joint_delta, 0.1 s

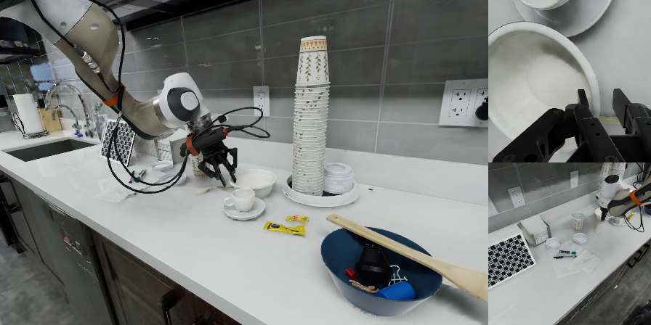R joints 4 31 -7 -104 -25 145 -15, 699 -72 49, 19 -31 -93, -51 78 -37, 30. Camera 146 -567 361, 75 58 -33, 59 -80 -6

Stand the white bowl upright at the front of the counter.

R498520498520501502503499
